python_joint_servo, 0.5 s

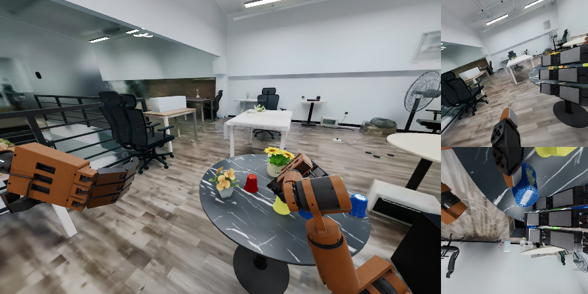R joints 149 -100 -113 -99 -41 97 -30, 520 -333 115, -54 -53 -66, -37 85 -37, 40, tips -133 -50 134, -153 -110 127, -114 -125 127, -92 -151 115. L joints -136 -39 -102 100 -125 -112 -67, 492 404 242, 94 27 -19, 32 -90 29, 87, tips -133 50 136, -179 148 125, -153 175 125, -127 201 113. Torso joints 299. Base. Camera 75 0 515, 92 1 -38, 1 -100 -1
right.servo_j([2.598, -1.749, -1.969, -1.733, -0.712, 1.685, -0.526])
right.gripper.move(0.040)
right.move_thumb(-0.133, -0.050, 0.134)
right.move_index(-0.153, -0.110, 0.127)
right.move_middle(-0.114, -0.125, 0.127)
right.move_ring(-0.092, -0.151, 0.115)
left.servo_j([-2.379, -0.681, -1.779, 1.750, -2.190, -1.947, -1.174])
left.gripper.move(0.087)
left.move_thumb(-0.133, 0.050, 0.136)
left.move_index(-0.179, 0.148, 0.125)
left.move_middle(-0.153, 0.175, 0.125)
left.move_ring(-0.127, 0.201, 0.113)
torso.move(0.299)
base.move(0.000, 0.000, 0.000)

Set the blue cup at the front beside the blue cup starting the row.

right.servo_j([2.516, -1.547, -1.632, -1.630, -0.485, 1.320, -0.672])
right.gripper.move(0.039)
right.move_index(-0.154, -0.110, 0.128)
left.gripper.move(0.086)
left.move_thumb(-0.133, 0.049, 0.136)
left.move_index(-0.180, 0.148, 0.125)
left.move_middle(-0.154, 0.176, 0.125)
left.move_ring(-0.128, 0.201, 0.113)
base.move(0.000, 0.000, 0.003)
